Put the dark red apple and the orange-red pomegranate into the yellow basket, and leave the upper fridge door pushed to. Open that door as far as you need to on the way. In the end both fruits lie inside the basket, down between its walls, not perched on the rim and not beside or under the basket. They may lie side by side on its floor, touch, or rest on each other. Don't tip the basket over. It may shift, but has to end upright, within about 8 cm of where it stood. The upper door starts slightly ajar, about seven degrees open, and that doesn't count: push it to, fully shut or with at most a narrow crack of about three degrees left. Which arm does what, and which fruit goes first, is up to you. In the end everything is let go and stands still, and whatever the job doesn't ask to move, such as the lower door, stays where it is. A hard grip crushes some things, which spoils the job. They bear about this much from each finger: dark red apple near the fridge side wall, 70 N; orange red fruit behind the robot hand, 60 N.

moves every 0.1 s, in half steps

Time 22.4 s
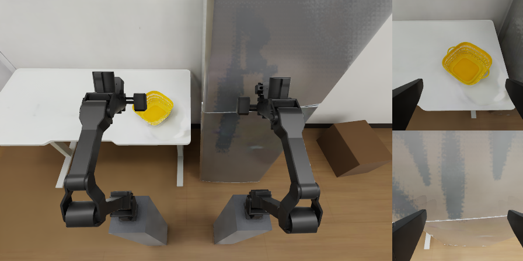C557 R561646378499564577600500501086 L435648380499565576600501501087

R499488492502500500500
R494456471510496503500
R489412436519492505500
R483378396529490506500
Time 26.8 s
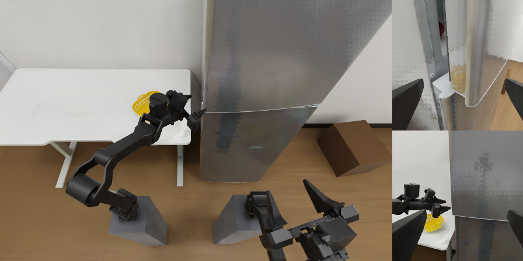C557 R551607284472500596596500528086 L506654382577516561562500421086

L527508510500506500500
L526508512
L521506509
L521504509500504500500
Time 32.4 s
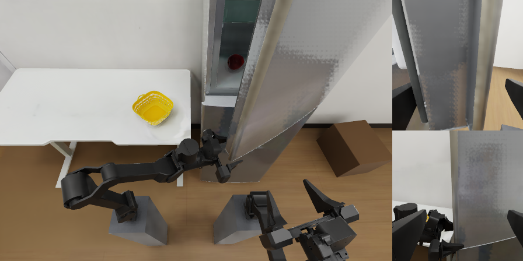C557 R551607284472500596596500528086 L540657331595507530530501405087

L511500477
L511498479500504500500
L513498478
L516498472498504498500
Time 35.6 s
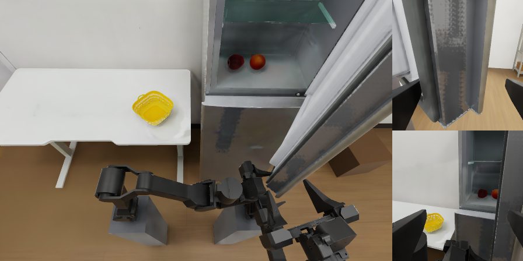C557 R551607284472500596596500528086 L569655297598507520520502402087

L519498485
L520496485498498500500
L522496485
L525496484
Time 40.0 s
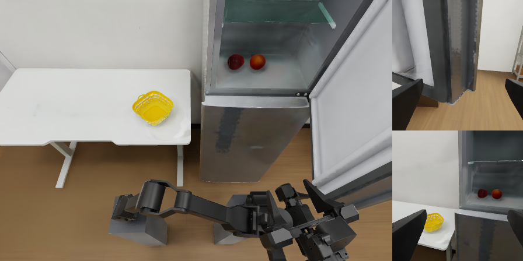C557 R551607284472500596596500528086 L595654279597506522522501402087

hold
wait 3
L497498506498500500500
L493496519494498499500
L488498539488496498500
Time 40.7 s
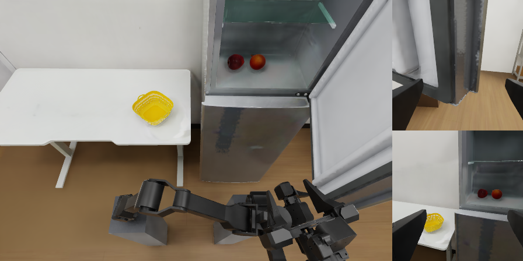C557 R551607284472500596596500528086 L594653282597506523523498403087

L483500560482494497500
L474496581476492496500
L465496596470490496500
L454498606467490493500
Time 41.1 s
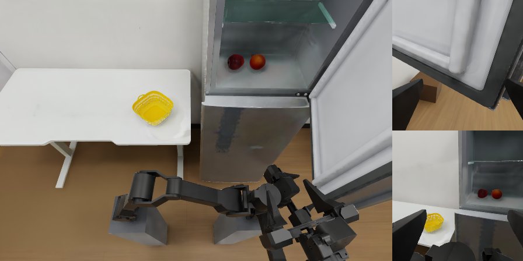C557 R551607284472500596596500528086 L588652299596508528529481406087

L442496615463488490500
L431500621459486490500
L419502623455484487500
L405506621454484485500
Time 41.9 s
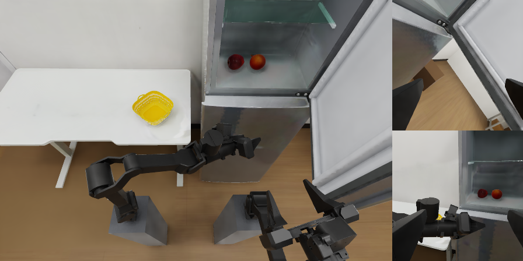C557 R551607284472500596596500528086 L550654344588512546538424447087

L370524573449480476500
L367530563449480474500
L369532549450478472500
L375538536452478472500
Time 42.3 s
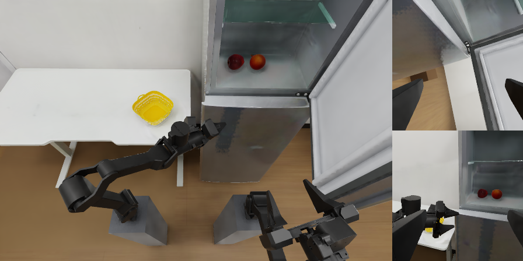C557 R551607284472500596596500528086 L523659356582514555527405483087

L383538525454480471500
L389540514456480471500
L398538505460482472500
L409540500464482472500
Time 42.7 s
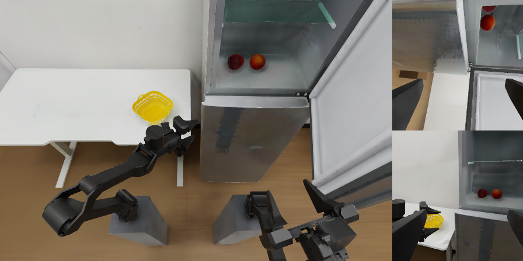C557 R551607284472500596596500528086 L501666359577515563508401515087

L420540496466482473500
L431536490469486475500
L441534489473488478500
L453530491477488480500
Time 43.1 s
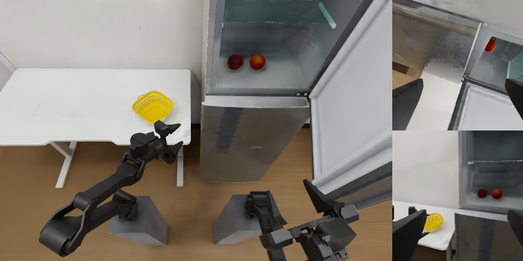C557 R551607284472500596596500528086 L488673357572516567489406534087

L465524491482490485500
L475518494488494488500
L484510496493498493500
L494504497
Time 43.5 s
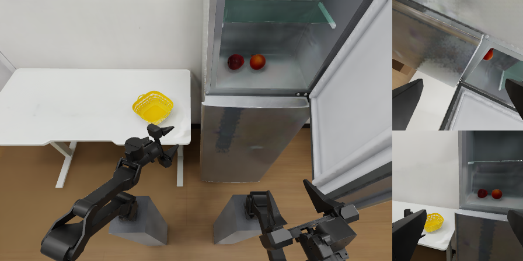C557 R551607284472500596596500528086 L483676356571516569481410540087

hold
hold
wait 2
R499498506
R499488522498500498500
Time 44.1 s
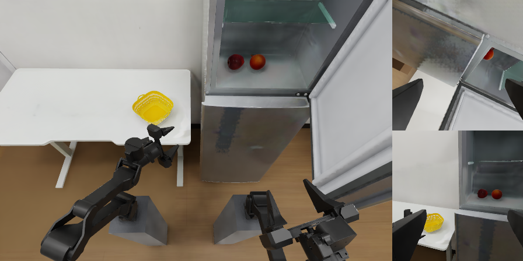C557 R551606285472500596596500528086 L484676356571516569481410540087

R497474544496502497500
R494462568495500495500
R494456590493502493500
R497454613491502493500
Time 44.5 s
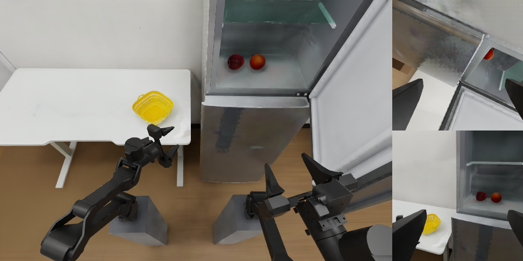C557 R550599300473505596596497527086 L484676356571516569481410540087

R500454635491502493500
R501460654489502490500
R507470671489502490500
R515484684487500490500
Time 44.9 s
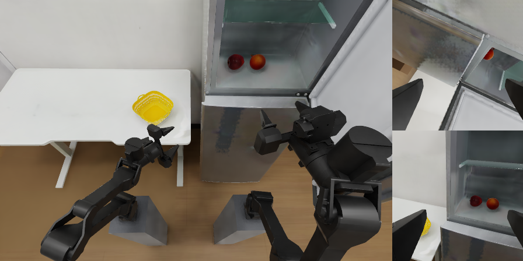C557 R551591332475514596596494526086 L484676356571516569481410540087

R521500693487500490500
R527518698487500490500
R532536701487502490500
R541558700487502490500
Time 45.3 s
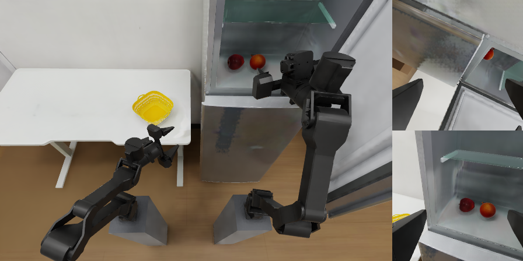C557 R557597373477526594596490527086 L484676356571516569481410540087

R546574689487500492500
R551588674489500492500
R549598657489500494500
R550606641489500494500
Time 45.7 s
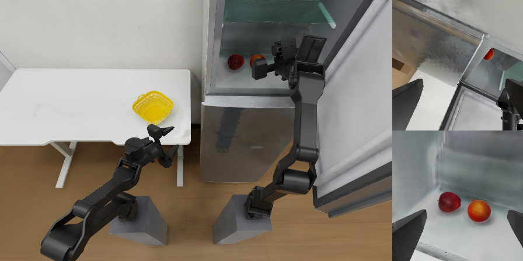C557 R567617408478536591595489527086 L484676356571516569481410540087

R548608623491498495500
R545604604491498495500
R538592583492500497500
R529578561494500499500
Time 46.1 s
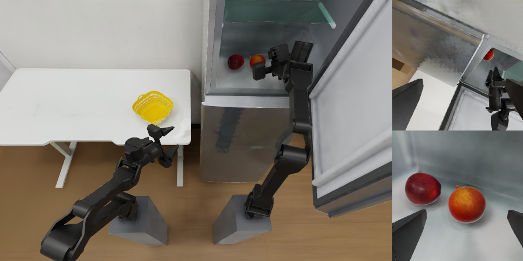C557 R575637427479542588595488529086 L484676356571516569481410540087

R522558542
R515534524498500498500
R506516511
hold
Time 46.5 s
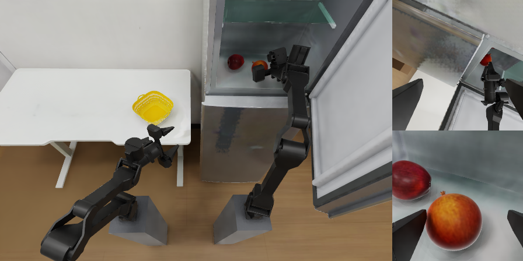C557 R578644431478543588595488529086 L484676356571516569481410540087

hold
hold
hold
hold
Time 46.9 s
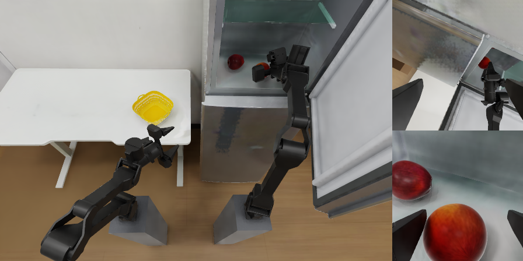C557 R577644431478543588595488530086 L484676356571516569481410540087

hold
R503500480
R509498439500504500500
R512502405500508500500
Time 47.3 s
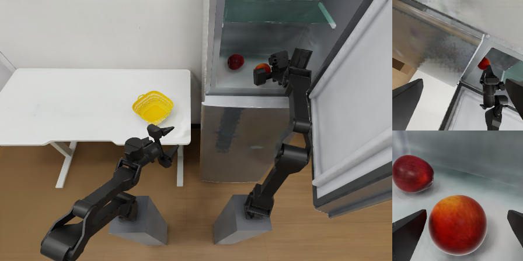C557 R579644423480543588595488527086 L484676356571516569481410540087

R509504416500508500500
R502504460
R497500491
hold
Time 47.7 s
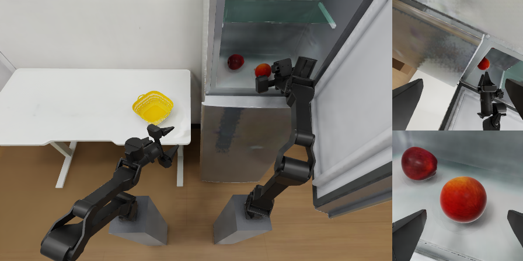C557 R580644415483543589596487525086 L484676356571516569481410540087

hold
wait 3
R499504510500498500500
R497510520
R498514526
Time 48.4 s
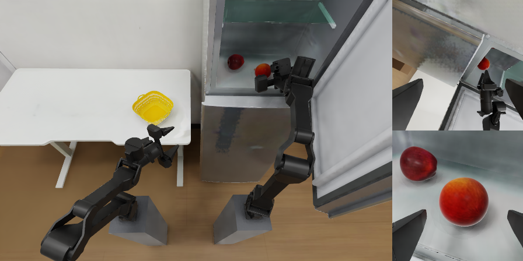C557 R579645418482543588596487526086 L484676356571516569481410540087

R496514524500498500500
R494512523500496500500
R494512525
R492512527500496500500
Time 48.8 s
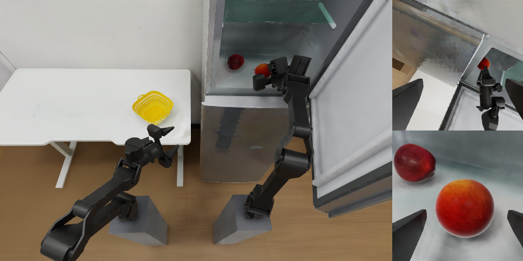C557 R578648423480543588595487527086 L484676356571516569481410540087

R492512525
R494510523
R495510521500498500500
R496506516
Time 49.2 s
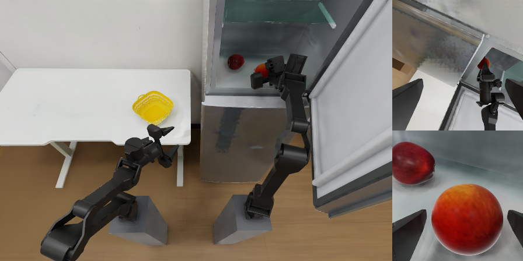C557 R577650427480543588595487529086 L484676356571516569481410540087

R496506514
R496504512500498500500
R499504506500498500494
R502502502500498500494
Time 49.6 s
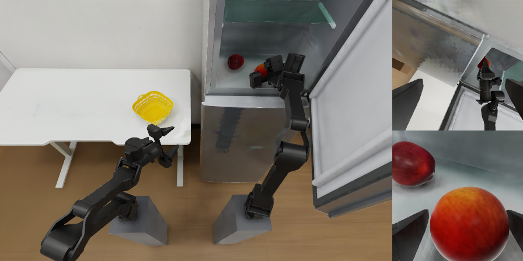C557 R576651429478543588595487530079 L484676356571516569481410540087

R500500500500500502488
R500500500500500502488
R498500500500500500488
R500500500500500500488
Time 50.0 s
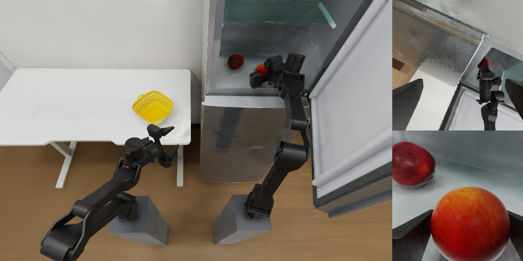C557 R576651429478543587595488530068 L484676356571516569481410540087

R500502500500500500488
R500500500500500500488
R500500500500500500488
R500500500500500500494
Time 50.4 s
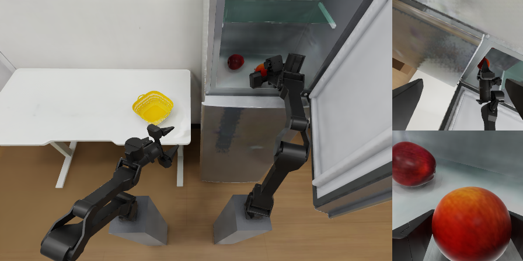C557 R576651429478543587595488530066 L484676356571516569481410540087

R500500500500500500494
R501490496502502502494
R501476492503504507504
R501470490505504509500
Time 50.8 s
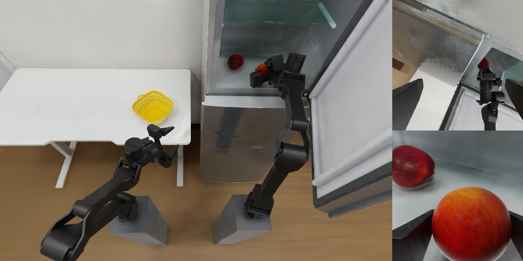C557 R577649428479542588595490528066 L484676356571516569481410540087

R498464490507504509500
R498468488507504509500
R499478492505504507500
R501488496
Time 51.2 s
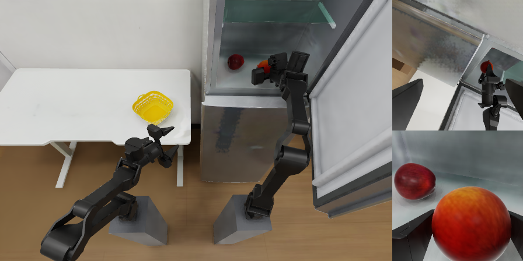C557 R577644427479538590597494525066 L484676356571516569481410540087

R498494500
hold
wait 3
R481496493500496500500
R433494474502488502500
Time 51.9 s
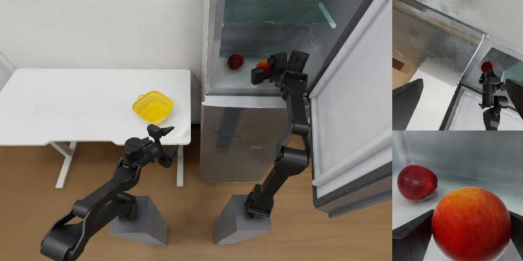C557 R574643425478538590596494526066 L484676356571516569481410540087

R377496447501478508500
R337502417502470512500
R324508393502466512500
R335516376500464514500
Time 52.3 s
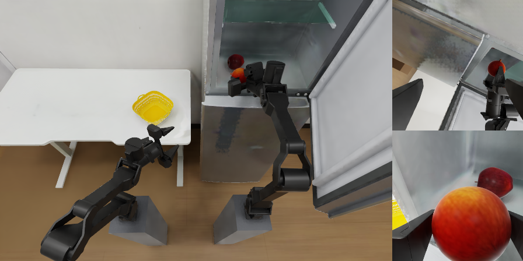C557 R542643408457534584589500546066 L484676356571516569481410540087

R361520376500466512500
R398522396499474510500
R439516432499484506500
R478508472499494504500
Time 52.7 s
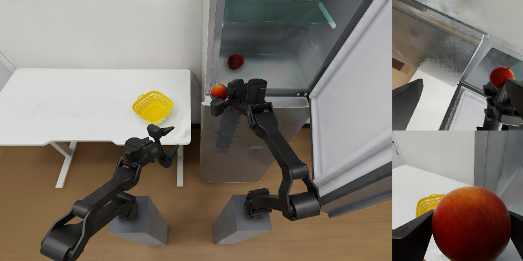C557 R523646390442531575580506560066 L484676356571516569481410540087

R497502495
hold
hold
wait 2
R481520495498494500500
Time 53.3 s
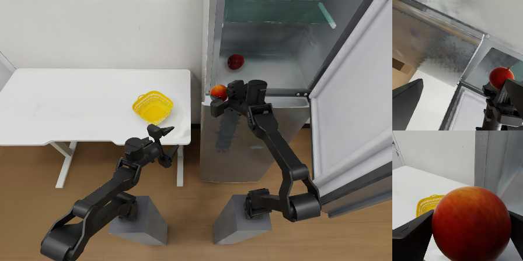C557 R523647389442531575580506560066 L484676356571516569481410540087

R429574475492480499500
R377632441486464498500
R358664406484456496500
R379650391486458496500
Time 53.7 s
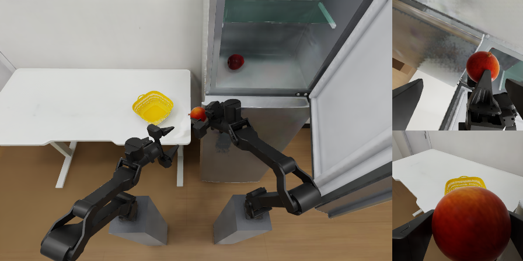C557 R500672375426538556564510577066 L484676356571516569481410540087

R424600414492470497500
R473542462496488497500
R495506493
hold
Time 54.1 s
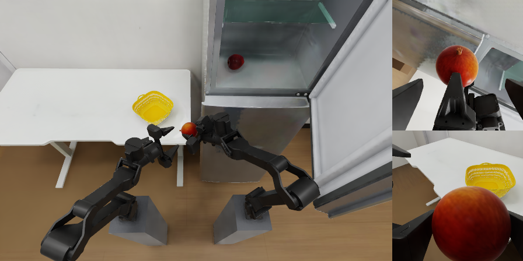C557 R494680367422540548557512582066 L484676356571516569481410540087

hold
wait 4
L509504509
L518506515500502500500
L522506517500504500500
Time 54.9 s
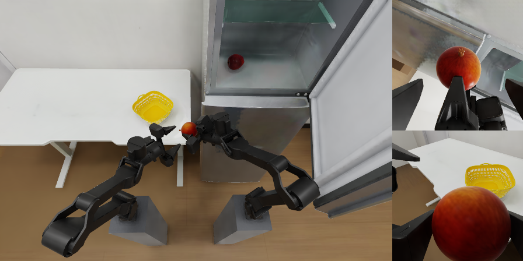C557 R494680367422540548557512582066 L486677358571516568481410540087

L521508519500506500500
L524508518500506500500
L522506517
L522504517500504500500
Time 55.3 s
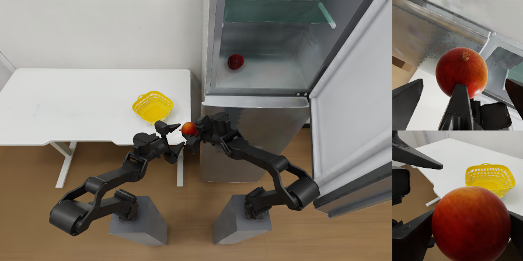C557 R494680367422540548557512582066 L490678361573516566483410541087

L524504518500506500500
L524504518
L524504518500504500500
L522504517
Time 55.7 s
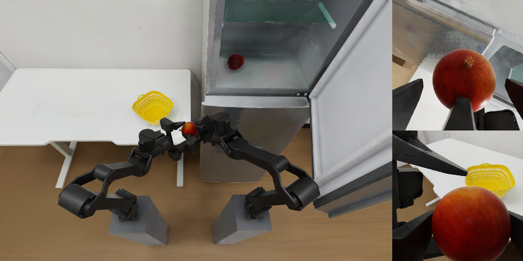C557 R494680367422540548557512582066 L495679364575516564484410542087

L520504515500504500500
L515504510
L509502509
L509502507500502500500
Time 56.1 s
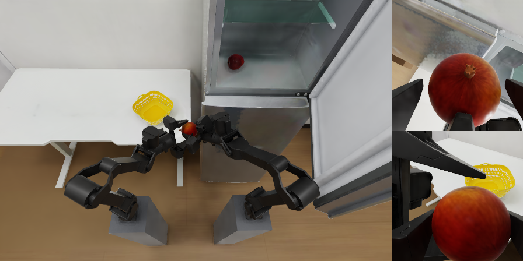C557 R494680367422540548557512582066 L497680367576516563485411542087

L507502505500502500494
L504500501500502500494
L500500500500500500488
L500500500500500500488
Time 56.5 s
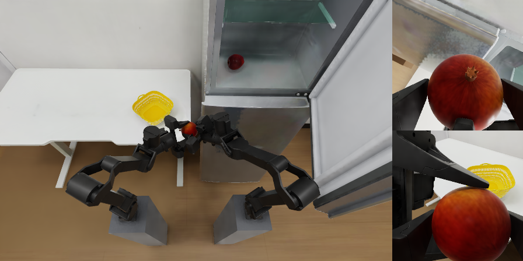C557 R494680367422540548557512582066 L498680367577516562485411542071

L500502500500500500488
L500500500500500500488
L500500500500500500494
L500498500500500500488
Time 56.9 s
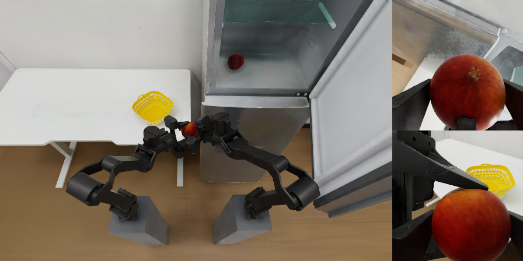C557 R494680367422540548557512582066 L498680367577517562485411542066

L500500500500500500494
L500498500500500500494
R502500500500500500521 L500500500500500500494
R500502500500500500521 L500498500502500498504
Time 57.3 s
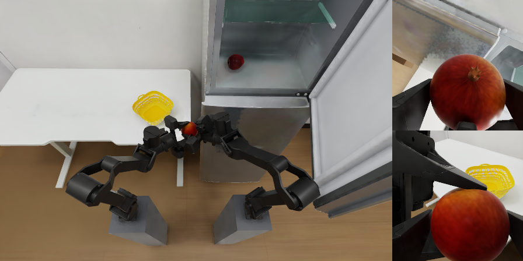C557 R494680367422540549557512582081 L498680367577517562485411542066

R500502500500500500513
hold
hold
hold
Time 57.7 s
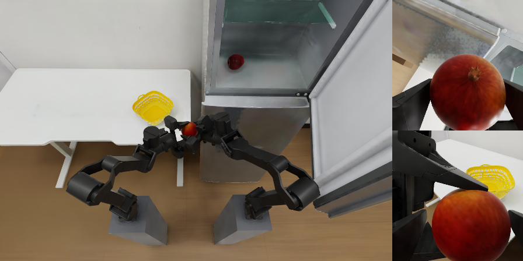C557 R494680367422540548556511582085 L498680367577516562485410542066

hold
hold
R507490495 L493490505500498500500
R513482492500502500500 L486482510500496500500
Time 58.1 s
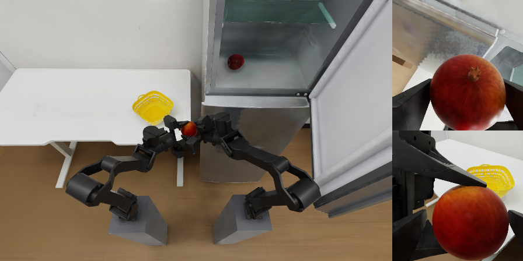C557 R495679367422540549557511582085 L497679368576516563484411542066

R516478488 L482476511500494500500
R516478488500504500500 L482476509500494500500
R518478491 L482476511500494500500
R517480493 L484478510
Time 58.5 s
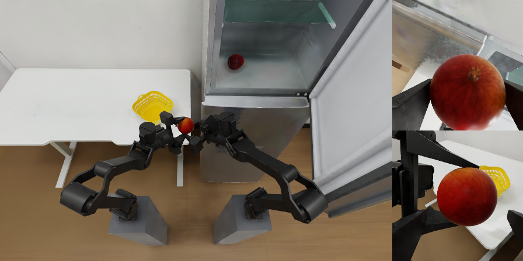C557 R498675365423540550558512580085 L493675370573517566483411542066

R510488498 L491486505
R502496498 L498496502
hold
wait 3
L502500502502498500500
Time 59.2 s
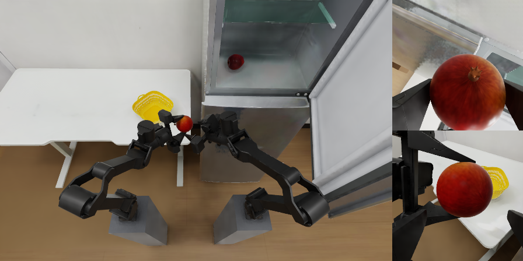C557 R499674364423540550559512580085 L493674371573516566483411542066

L500500512503496505500
L500500524504496511500
L496500540506496517500
L494500552507494521500
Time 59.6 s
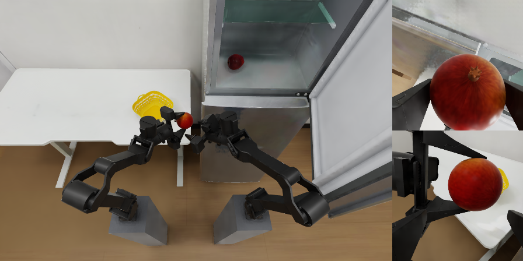C557 R499674364423540550559512580085 L492674376570520568489408538066

L492500564510494526500
L489504573511494532500
L486508581511494536500
L483510586510494540500
